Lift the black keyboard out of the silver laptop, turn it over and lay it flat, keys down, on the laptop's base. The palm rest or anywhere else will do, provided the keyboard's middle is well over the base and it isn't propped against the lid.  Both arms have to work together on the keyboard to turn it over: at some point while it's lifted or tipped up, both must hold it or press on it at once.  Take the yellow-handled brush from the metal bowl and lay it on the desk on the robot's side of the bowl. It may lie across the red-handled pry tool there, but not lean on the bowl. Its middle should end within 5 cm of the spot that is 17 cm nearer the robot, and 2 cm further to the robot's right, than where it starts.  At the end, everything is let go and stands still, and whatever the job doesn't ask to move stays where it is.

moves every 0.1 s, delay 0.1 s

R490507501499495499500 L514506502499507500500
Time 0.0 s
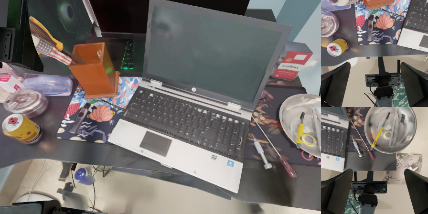C559 R589562294508590544599497487087 L428562312509587549599500484087

R480514503499490498500 L527513504498514499500
R478514503499489498500 L530515504498515499500
R476510503502487496500 L534517506498519499500
R476507504504486495500 L537517508499521498500
R481505502504488495500 L533514508499519497500
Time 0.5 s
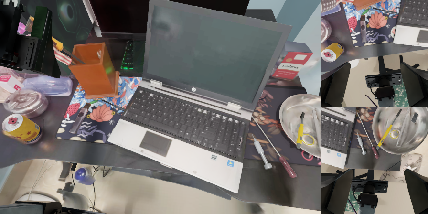C559 R580570294502592539600498501087 L438567313516589544595499468087

R481507504503487495500 L535517508498520497500
R480510505503486495500 L538518508498522497500
R483508504503488495500 L533515506499519497500
R482509504503487495500 L535517506498521497500
R482509505504486495500 L536518506498522496500
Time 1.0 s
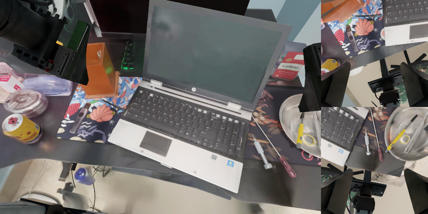C559 R571577295498593537598495517087 L449573315525590536585497448087

R478513505503483495495 L542522506497526496500
R477515506503482495495 L544525506496528496500
R479515507503482495500 L542524506497528496500
R480515507503482495500 L541523505497527496500
R481515508503482496500 L538522504497527495500
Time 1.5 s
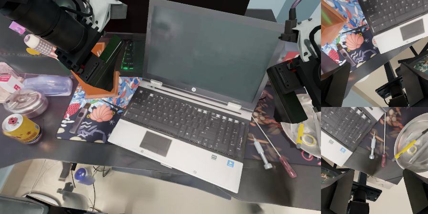C559 R561585296493594534592493539083 L463582319536591523566493425087

R482517508503482496500 L536522504497527495500
R483518508502482496500 L534521504497527495500
R483520509501482496500 L534519504498527495500
R484520509501482496500 L532517505498527494500
R486522509500482496500 L531514506499526493500
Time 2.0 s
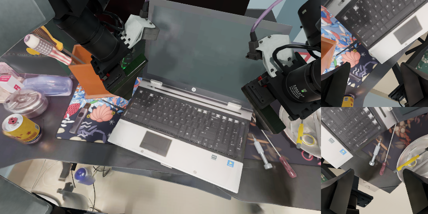C559 R554593297490594533582489557083 L474594321540591505542486410087

R487523508500482497500 L528513505498526493500
R488522508500482497500 L526514503498526494500
R489522507500482498500 L523515502497526494500
R489522506499482498500 L520516498496526495500
R490522506499482499500 L516516496494525496500
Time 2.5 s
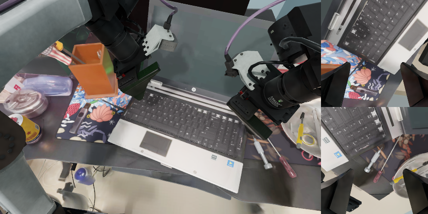C559 R552602299489595529569486571083 L482602327544590494515486402087

R490523505499481499500 L513516493493525496500
R492523505499481499500 L510516492492525496500
R492522505498481500500 L507516490492524496500
R492515504499486501500 L505509488492518497500
R493514504499487501500 L504508486492516497500
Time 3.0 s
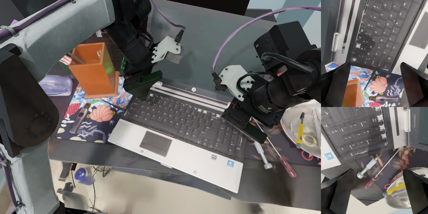C559 R551610301488596525555486583083 L485610330541589481490484402087

R495514503499488501500 L504506487492515497500
R495515503498488501500 L505507487492514497500
R496512501498491501500 L504505486492511498500
R496510500498492501500 L503504485491510498500
R496510500498492501500 L504503486491510498500
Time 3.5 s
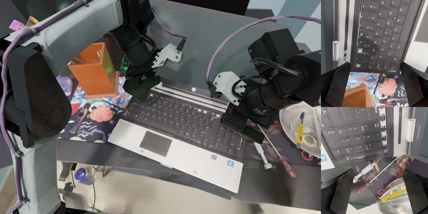C559 R551613302487596524546485588083 L485613331539589475477483404087

R497512500498492501500 L504504486491510498500
R497513500497492501500 L503507485491510499500
R497512500497492502500 L502505483491509499500
R497509500498494502500 L503502484491507499500
R498506499498496502500 L503499484492505499500
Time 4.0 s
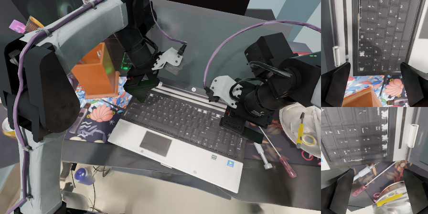C559 R551617303486597522539485591083 L486616332537588471469482407087

R498504497498497502500 L503498484492504499500
R498504497498498502500 L502497483492503499500
R498504497498498502500 L502497483491503499500
R498504497498498503500 L502497483491502499500
R498504497498498502500 L502497483491502499500
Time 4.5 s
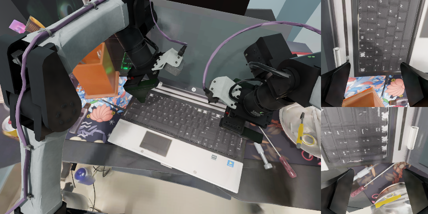C559 R551617303486597522538485591083 L486616332537588470467483407087

R498503497498499502500 L502498483492502499500
R499503496497499502500 L502498483492502499500
R499503496497499502500 L502498483491502499500
R499503496498499502500 L502498483491502499500
R498503496498499502500 L502498483492502499500
R498503496497499502500 L502498483491502499500
R499503497498499502500 L502498483491502499500
R498503497498499502500 L502498483491502499500
R498503497498499502500 L502498483491502499500
R498503497498499502500 L502498483492502499500
R499503497498499502500 L502498485492501500500
R498503497498499502500 L501498487494501500500
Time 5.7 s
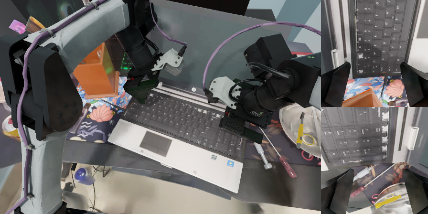C559 R551617303486597522538485591083 L486616330538587468466480408087

R499503497498499502500 L500498489495501500500
R499503497498499502500 L500498490495501500500
R499503497498499502500 L499499490495500501500
R499503497498499502500 L499499490495500501500
R499503497 L499499491496500501500
R500503497 L499499491496500501500
R500502497 L499499491496500501500
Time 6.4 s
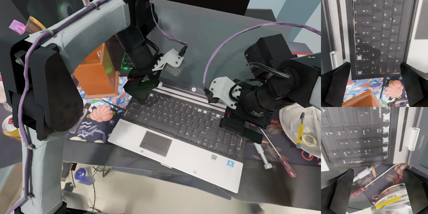C559 R550617303484596521538486591083 L487616330538586467466480408087

R500502498 L499499491495500501500
R499501498 L499499491495500501500
R499501498 L499499492496500501500
L500499493497500500500
L500498494497500500500
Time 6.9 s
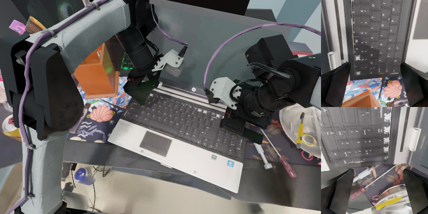C559 R550617303484596521538487592083 L486616329537586466466478409087

L500499494497500500500
R500507498 L505506494497501500500
R501513498 L511513494497502500500
R501511499 L510513494497501500500
R501511502 L508516497
R500511504 L504516501
R500514504 L502518501
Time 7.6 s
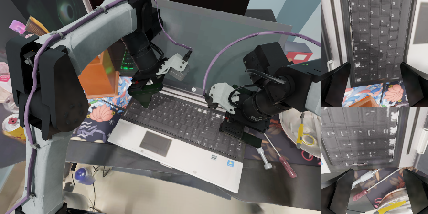C559 R551622301484597519537488592083 L489619328537586464464478410087

R500514504 L501520500
R500510505 L501517499
R500507506 L501514499
R500507505 L501513499
R500508505 L500512499
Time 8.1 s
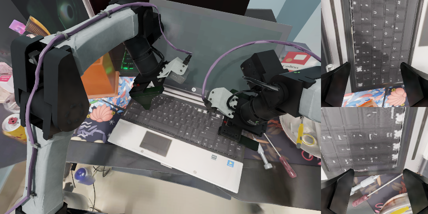C559 R551626301484597518537489592083 L489623328537586464464477410087

R499511505 L500512499
R499512505 L500512498
R499512505 L500511498
R499512505 L500509498
R499512505 L500507498
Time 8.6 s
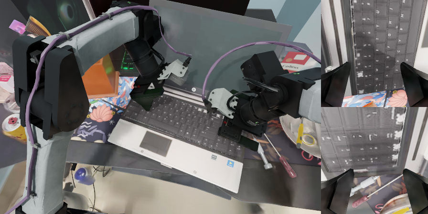C559 R551626301484597518538489592083 L489624329537586464464478410087

R499512505 L500507498
R499512505 L500507498
R499512505 L500507498
R499512505 L500507498
R499512505 L500507498
R499512505 L500507498
R499512505 L499507498
R499512505 L499505498
R499512505 L499505498
R499512505 L499505498
R500512505 L498502496
R499512505 L497498493
R499512505 L495499490
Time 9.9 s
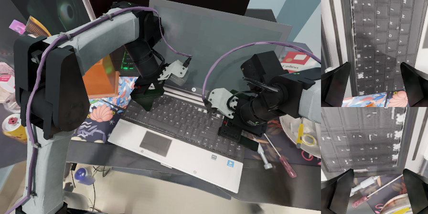C559 R551626301484597518538489592083 L490625329537586464464478410087

R499512505 L494499486
R500512505 L493500484
R499512505 L492501482497499502500
R499512505 L491503483496499503500
R499512505 L493503488498500502500
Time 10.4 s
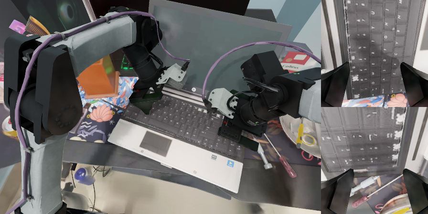C559 R551626301484597519538489592083 L489626326538585464464478409087

R499512505 L495501491
R499512505 L495502491498500502500
R497501504498500503500 L495502491497500503500
R494491504496500505500 L495502491497500503500
R494490504495500505500 L495502491497500503500
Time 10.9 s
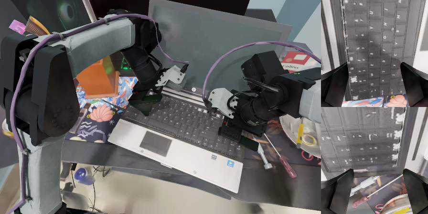C559 R551626301482597517538491592083 L489627326539585465464479409087

R491486504494500507500 L495501491497500503500
R490483503492500509500 L495501491497500503500
R491484502490500510500 L494500490497500503500
R491486500489500510500 L494500489497500503500
R491489496488500510500 L492500485497500503500
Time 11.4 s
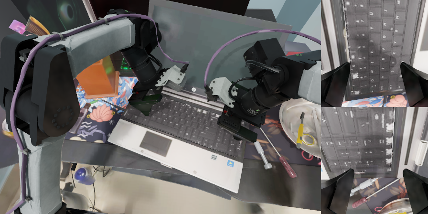C559 R548623305473596511539500592083 L489627326539585465464479409087

R491490494488499509500 L491500482497500503500
R493490494490499508500 L490499480496500503500
R495490494492500506500 L489499478495499504500
R497491493493500505500 L488498475494500504500
R498491494494500505500 L487498473493500505500
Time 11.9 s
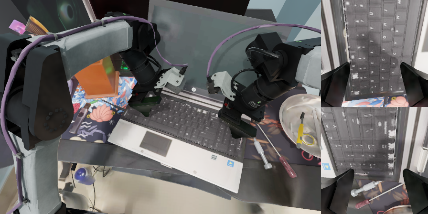C559 R546622304465594502539512591083 L488627325541586469463484408087

R498491495495500505500 L486497470492500505500
R498492496496500504500 L486497470491499506500
R498492496497500503500 L486497471490499506500
R498492497497500502500 L487496473490499507500
R499492498 L487496473490499507500
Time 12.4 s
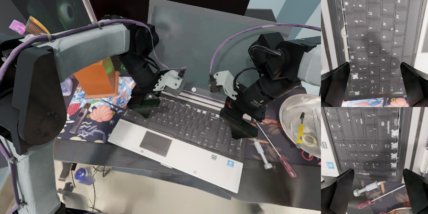C559 R546621304462592500539516591083 L488627325542586471463486408087

R499493498 L487496473490499507500
R499493498 L487496473490499507500
R499493498 L487496473490499507500
R499493498 L487496473490499507500
R499493498 L487496473490499507500
R499493498 L487496473490499507500
R499493498 L487496473490499507500
R499494498 L487496473490499507500
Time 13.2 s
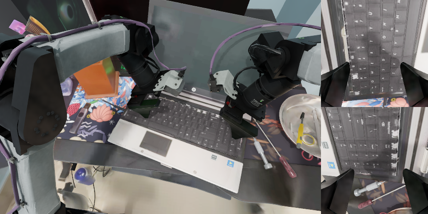C559 R546621304461592499539517591083 L488627325542586471463486408087

R500496497 L487496473490499507500
R501498497 L487496473490499507500
L487496473490499507500
L487496473490499507500
L487496473490499507500
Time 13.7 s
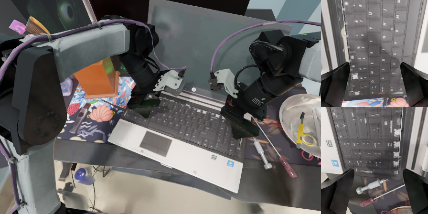C559 R546620303461592498539519590083 L488627325542586471463486408087

L487495473490499507500
L487493472490499507500
L487491472490499507500
L487489472490499507500
L487487472490499507500
L487484472490499507500
R499500499 L487481472490499507500
R499500498 L487478472490499507500
R498500497 L487473473490499506500
R498500496 L486469473491499506500
R496501491 L486467473491499506500
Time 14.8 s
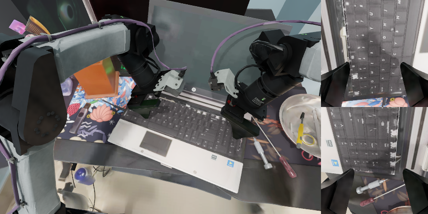C559 R546620303461592498539519590083 L488626324541586470463485408087

R494501487 L486465473491499506500
R490501478 L486464474491499506500
R487499473 L486464474491499506500
R484496472504500500500 L487466475492499506500
R482495470 L487468476492499506500
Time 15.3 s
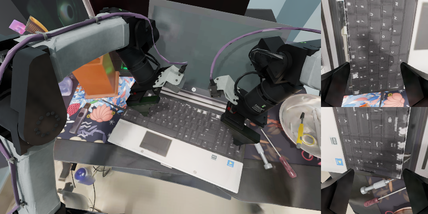C559 R545620299462593500538516591083 L488622324541586469463484409087

R480497466 L488468479494499505500
R479498461494501503500 L490468481495499504500
R478497459491501504500 L493466490498499503500
R477496456489501505500 L497463499500499502500
R477494454489501505500 L500462504503500501500
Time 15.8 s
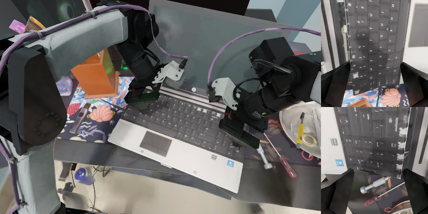C559 R544617298467594510539504592083 L488615324541586469463485408087

R477493452489500505500 L502466509506500500500
R479489453489500505481 L496475499505501500500
R481486455489500504481 L492480491505502501500
R482484455489500504471 L487482480506502500500
R482483454487500503482 L484479473508503499500
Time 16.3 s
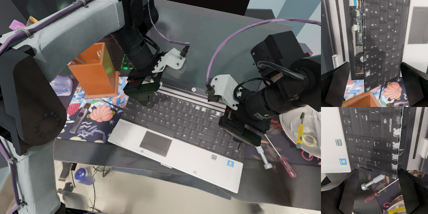C559 R543611297468593519539495592060 L488612323541586470463485408087

R483488455486500504488 L489475482511503498500
R484492455486500503483 L493475490512503497482
R487494459488501502484 L494481493511502498482
R493492476496502500491 L492486491508502499489
R497491486500503500487 L490487485504502501485
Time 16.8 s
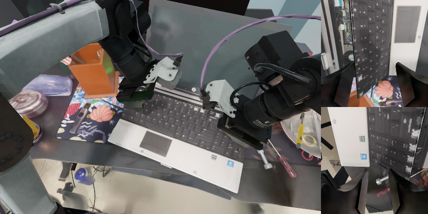C559 R539607287467594508537505593034 L485608318544586476462493408071

R497492491502502501488 L489488484503501502485
R497494492502502500492 L488489482502501503491
R497495493 L488489482502501503500
R497496493 L490487484503501502500
R498496493 L490487487503501502500
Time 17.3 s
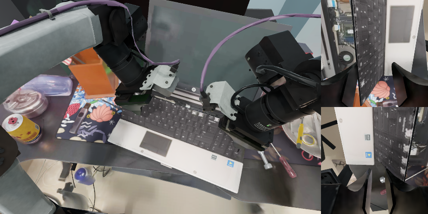C559 R538606286466594508538505592021 L484608313543586475461493408057

R499497496503502500491 L491487490503501502466
R500499497504501499491 L493488493504500501466
R500499498503501499483 L493488493504500502460
R500500498503501499488 L493487495504500501476
R500500498503501499500 L493487494503500502488
